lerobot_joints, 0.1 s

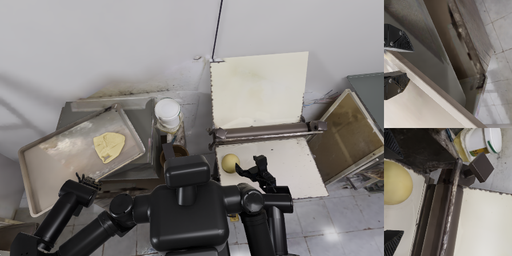R joints 58 -8 -45 -160 -27 41 32, 274 -321 175, 80 24 -56, 28 -96 -1, 103. L joints 92 53 83 -146 -116 -60 -4, 237 506 135, 45 19 -87, 35 86 37, 31. Camera -176 -20 1286, 53 -3 -85, -9 -100 -2
{"right_j1.pos": 57.9, "right_j2.pos": -7.8, "right_j3.pos": -45.3, "right_j4.pos": -159.6, "right_j5.pos": -27.1, "right_j6.pos": 41.5, "right_j7.pos": 32.5, "right_grip.pos": 100, "left_j1.pos": 91.9, "left_j2.pos": 52.7, "left_j3.pos": 83.3, "left_j4.pos": -146.4, "left_j5.pos": -116.3, "left_j6.pos": -59.8, "left_j7.pos": -4.2, "left_grip.pos": 30}

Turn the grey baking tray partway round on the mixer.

{"right_j1.pos": 57.9, "right_j2.pos": -7.8, "right_j3.pos": -45.3, "right_j4.pos": -159.6, "right_j5.pos": -27.1, "right_j6.pos": 41.5, "right_j7.pos": 32.5, "right_grip.pos": 100, "left_j1.pos": 82.9, "left_j2.pos": 58.1, "left_j3.pos": 81.3, "left_j4.pos": -145.4, "left_j5.pos": -94.9, "left_j6.pos": -67.3, "left_j7.pos": -27.6, "left_grip.pos": 0}
